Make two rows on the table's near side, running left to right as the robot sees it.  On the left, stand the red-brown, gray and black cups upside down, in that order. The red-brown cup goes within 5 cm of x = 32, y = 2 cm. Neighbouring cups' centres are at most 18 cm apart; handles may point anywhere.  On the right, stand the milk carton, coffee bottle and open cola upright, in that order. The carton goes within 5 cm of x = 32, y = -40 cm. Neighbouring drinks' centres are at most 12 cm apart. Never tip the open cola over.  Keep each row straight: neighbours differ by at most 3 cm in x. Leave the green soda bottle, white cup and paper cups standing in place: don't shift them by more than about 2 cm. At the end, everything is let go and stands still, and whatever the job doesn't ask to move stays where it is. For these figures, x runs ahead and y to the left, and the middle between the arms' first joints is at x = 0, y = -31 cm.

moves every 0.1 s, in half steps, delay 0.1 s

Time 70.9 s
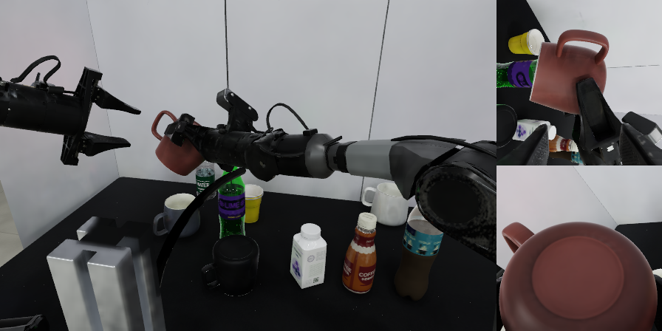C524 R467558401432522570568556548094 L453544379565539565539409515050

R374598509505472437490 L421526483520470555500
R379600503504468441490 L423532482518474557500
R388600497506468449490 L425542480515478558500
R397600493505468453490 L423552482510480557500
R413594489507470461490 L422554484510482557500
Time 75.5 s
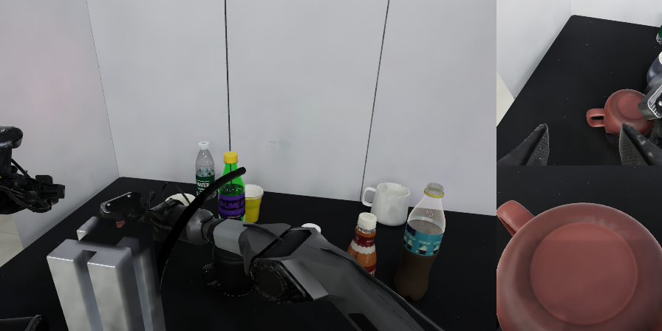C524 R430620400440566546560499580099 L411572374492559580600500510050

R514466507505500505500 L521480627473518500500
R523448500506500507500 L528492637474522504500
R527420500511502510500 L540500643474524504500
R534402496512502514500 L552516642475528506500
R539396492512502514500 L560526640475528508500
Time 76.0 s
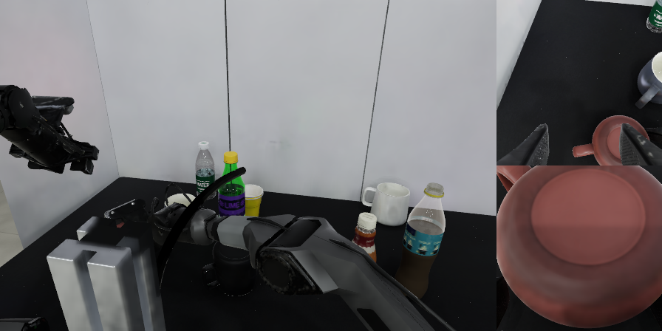C524 R435621395443570542560500580099 L415572401501576565600502496050

R540400494514502513500 L568542625478530512500
R538406495513502511500 L575550611479532514500
R527418501511502512500 L581558587482534517500
R520428507511502512500 L585564569484536518500
R510440514513502511500 L587568542486536520500
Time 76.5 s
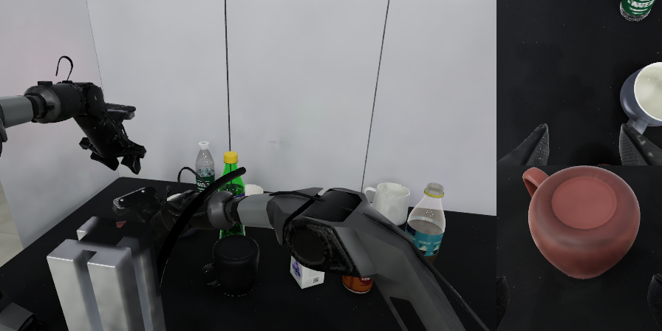C524 R442612389442570543560500580099 L430585427508587549596506474050

R505448519513502511500 L584564524489536521500
R501450520511502512500 L574550508495532520500
R500450523511500510500 L565538498498530517500
R500448523513500509500 L541514498502518510500
R500448523513500509500 L518500500503510505500
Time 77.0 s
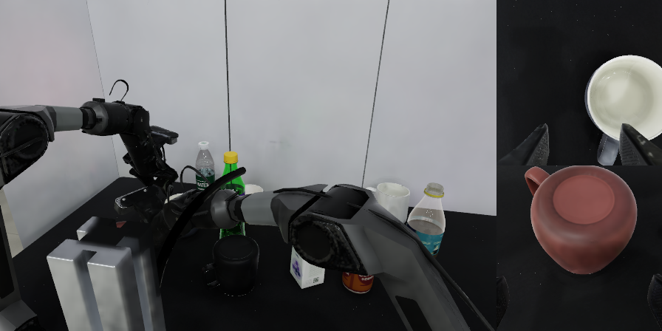C524 R443611388442569543560500580099 L445599431507592539587513453050

R499454521511502510500 L504492501503504503500
R498466515508502508500 L502492500
R501482512505502505500 L502492500
R504494507 L502492500
R503500503 L502492500
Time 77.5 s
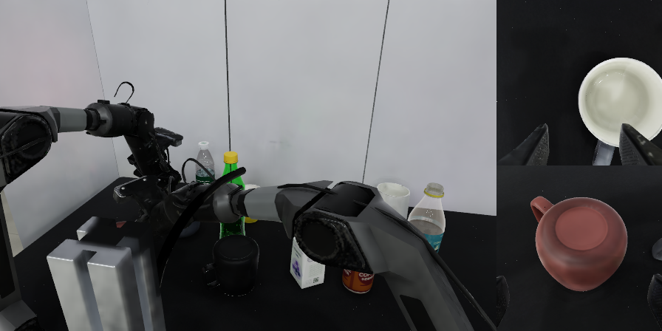C524 R442605390439564546560499580099 L446599431507592539586515451050

L502492500
L500494500
L500494498
L500494498
L500496498
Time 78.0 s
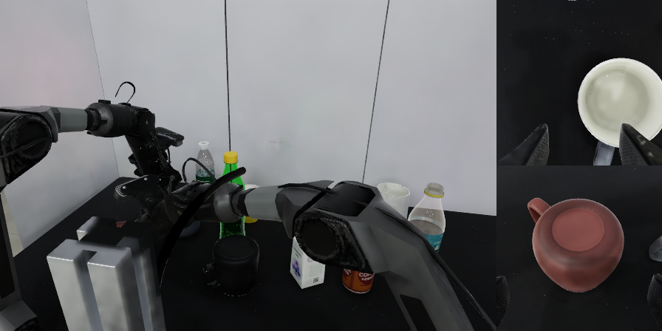C524 R442605391439564547560499580099 L446599431506592539585515450050

L500496498
L500496498
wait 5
R508502492496500499500 L502508508
R518504483494502500500 L503518514
R530498480491504498500 L506532523
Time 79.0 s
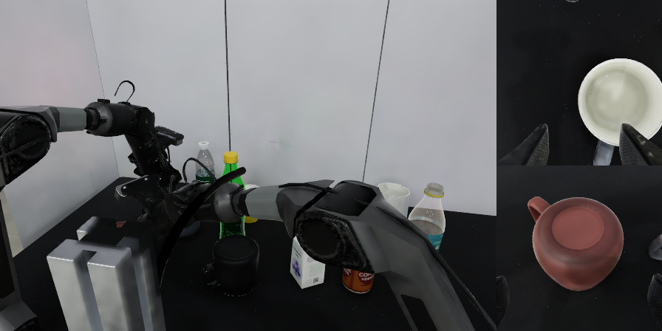C524 R443605390439564547560499580099 L446598431507592540585516450050

R538490480490506500500 L508546531
R548478484490508500500 L509554535
R556472486490508500500 L507556535
R565466490490510500500 L504552534
R569464489490510500500 L503550530
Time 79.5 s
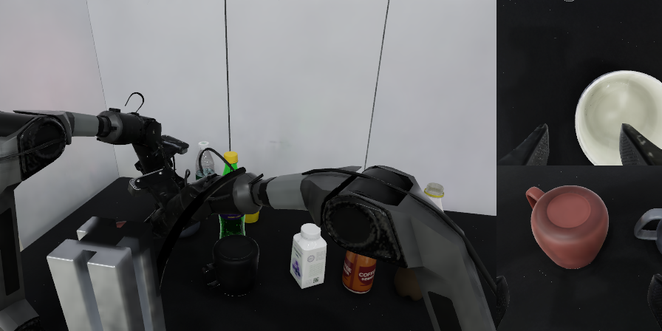C524 R452599387441566547563502578099 L448606435506592539585516449050

R574460490491510498500 L500542525
R576456491493510498500 L500536523
R579454495496510499500 L498530517
R580452497496512499500 L498524515
R579452501498512499500 L497518511502498500460
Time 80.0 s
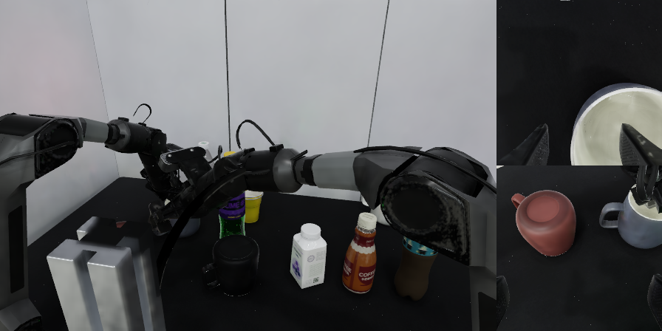C524 R467588386443565550569504572099 L449612438507592539584516448050

R580454505498512499500 L496516509502498500460
R579456511500514498500 L496512509501498498466
R579460517501514498500 L493514506500496498485
R576464522501514498500 L495516503498496499494
R575468527503514497500 L497514503498498499494
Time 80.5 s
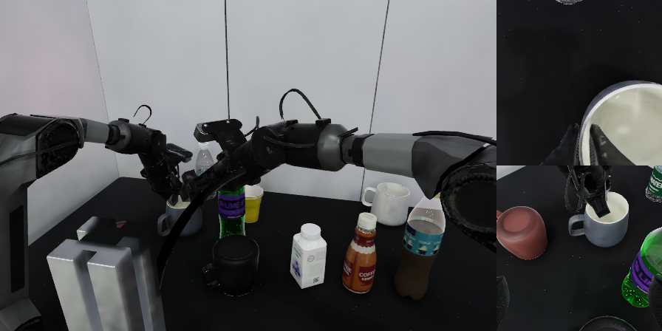C524 R481576388446563556575504566099 L449612440507591540584517448007

R569472530503514495500 L497504503498498499494
R565476531505512495500 L499492502
R557480531505512495500 L498472500
R549478531505510497500 L498454500
R540482527503508497500 L498446500
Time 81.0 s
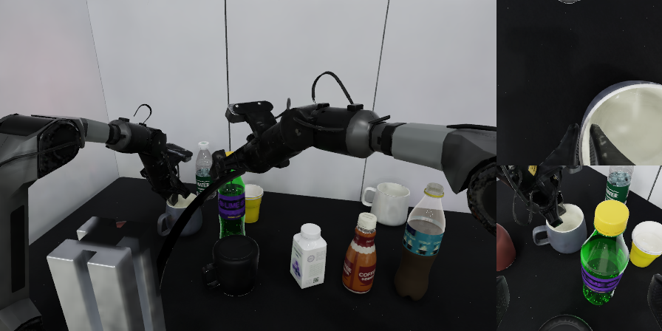C524 R495569396453560565582501557099 L449612439506592539584516448007

R532484523503506497500 L501440504
R520492514 L501448506507498496494
R510496506 L501456504507498496494
L501462504507498496494
L503462505507498496494
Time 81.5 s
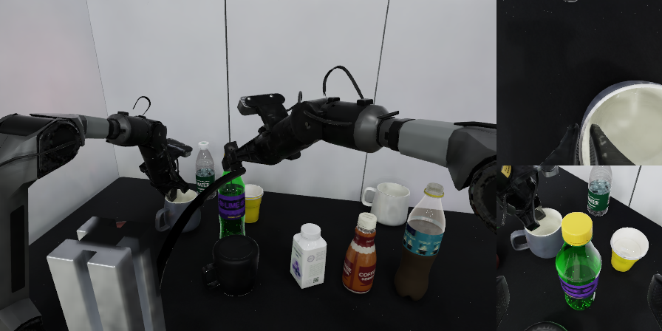C524 R500566400456558568584499554099 L448609439505593536584516448007

L503462505507500496494
L501462506509498496494
L501468506507498496494
L503478503
L502490501
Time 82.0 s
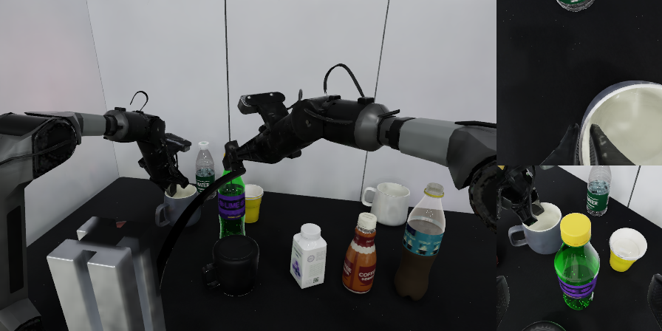C524 R500566400456559568584499555099 L448605439506592539584516449007

hold
hold
hold
R502496493495502505500 L498484484498494490494
R507490486494502510500 L499468469496488483494
R516478473490504517500 L496450441489480474494
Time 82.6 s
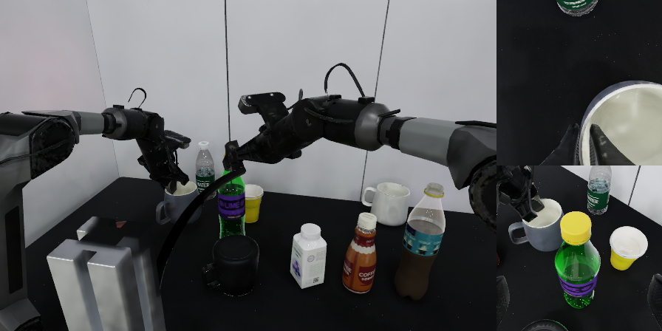C524 R500566399456559568584500554099 L449603439508592540586514451007

R522468464489504521500 L492444419484474467494
R526466454484504527500 L493442397476470461494
R529466450483502531500 L496440384472468455494
R531462443480502536500 L508438374470468448494
R532460438481502538500 L521438369469468442494
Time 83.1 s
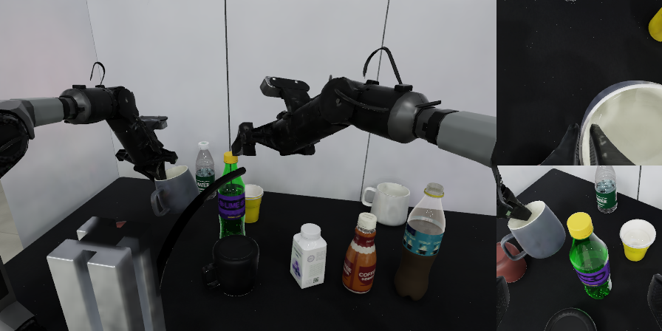C524 R505558393449557565584517551099 L448590423522592534594490467007

R531456435480502542500 L544438371468470436494
R531456433480500544500 L562436375467470432494
R529456433483500546500 L581434385466474428494
R528456431483498546500 L590434391463476425494
R525456434485498547500 L599432403458480424494
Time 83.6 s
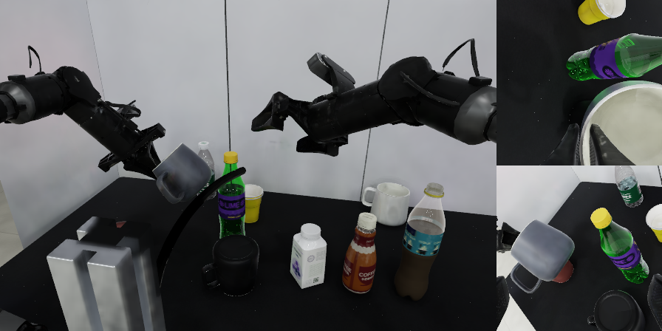C524 R512546381435546560575548545099 L457574397553581527584447494007

R523456435485498547500 L607430407456484422494
R520458439487496547500 L606426420454486423494
R518462442487496547500 L604424431452486423494
R514466447488494544500 L597424443451488428494
R511468452490494544500 L590424449450492432494
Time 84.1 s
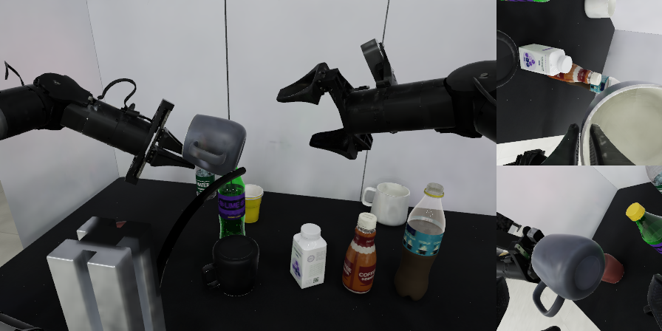C524 R518535369423527557555574539099 L479558376585550516546414523007

R506474459493494539500 L580430455452494442494
R502478467494494534500 L573436461454496448494
R496484476495492528500 L562446468459498459494
R494490483494492524500 L555456472465498467494
R493498489496492516500 L535478485477500481494
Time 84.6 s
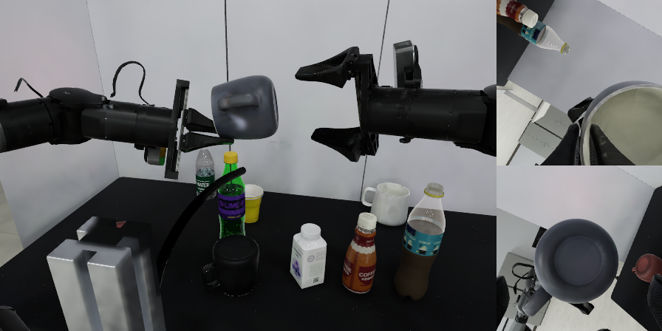C524 R520528362417507555531588536099 L496541365598515509508415553007

R494502493496496507500 L522496499487500491494
R497506495 L514508507493500498494
R497508497 L512512505
R497506497 L512514505
R497508497 L511514503
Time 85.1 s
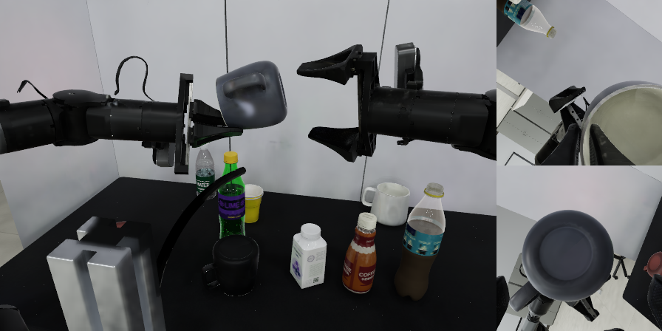C524 R520527361416503554526590535099 L499537363599508509502419559007

R497506497 L507512504
R497504497 L505508503
R497502497
hold
hold
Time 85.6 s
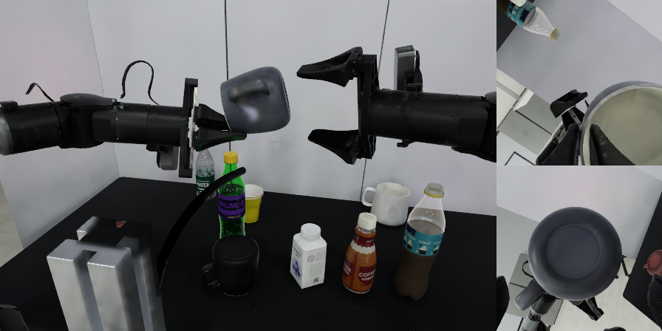C524 R520527361416504554526590534099 L500539364599509508503419559007

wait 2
R493498504
R484496510501498496500
R474496519
R470496530500502494500
R468500539499506494500
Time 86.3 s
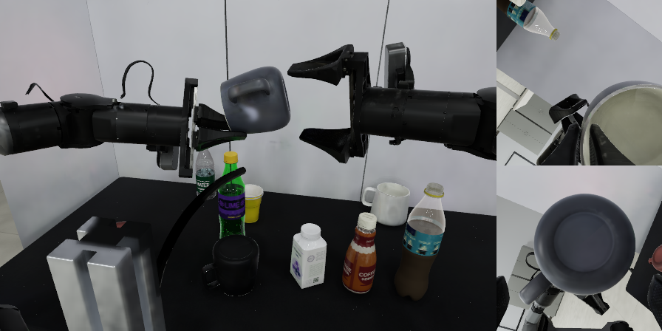C524 R516527359413504550525590536099 L500539364599509508503419559007

R467502543499506494500
R467502543499506496500
R469504543500506498500
R473504540500506498500
R474502537501506498500
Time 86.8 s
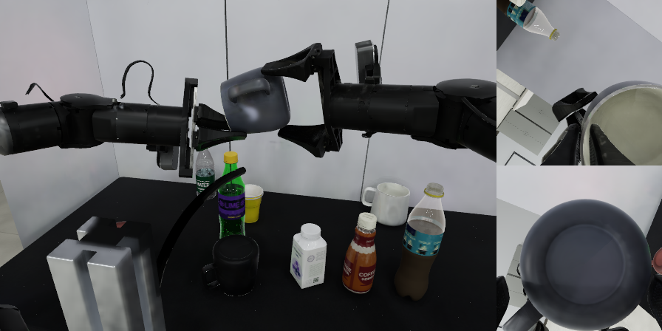C524 R508527365414507550527590534099 L500539364599509509502419559007

R479500532501506498500
R483500529501506498500
R489500523
R493500522
R497500519502504500460
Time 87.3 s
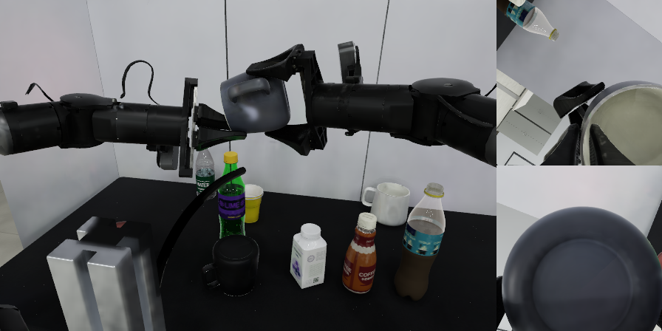C524 R504528368414507551527590534099 L500539364599509509502419559007

R498500517502504500460
R499498513504504499460
R499496513504504499460
R497498513504504499460
R499498513
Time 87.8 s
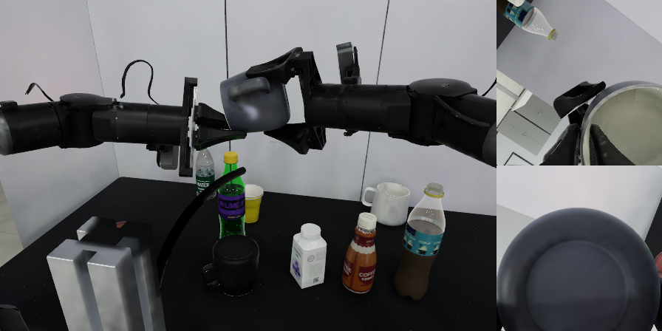C524 R504528368414507551528590534094 L500539364599509509502419559007

R499498513
R498498509
R500498508 L499502496
R501498506 L501502496
R501498504 L500502494
